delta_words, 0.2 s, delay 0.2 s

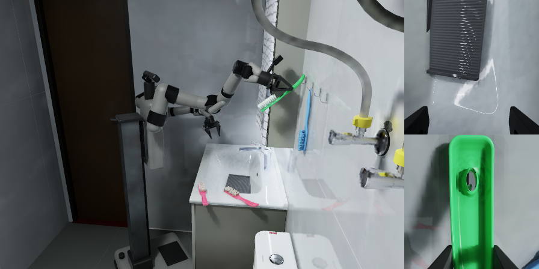R 364 245 1231, 91 30 -28, -26 -10 -96, 26. L 86 691 1860, 29 83 -47, -92 38 11, 54. Base. Camera 851, 0 34 94, 100 0 0

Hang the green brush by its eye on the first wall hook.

R right 5 down 5 tipright 1 close 26 L tipaway 0 open 1 B500500500
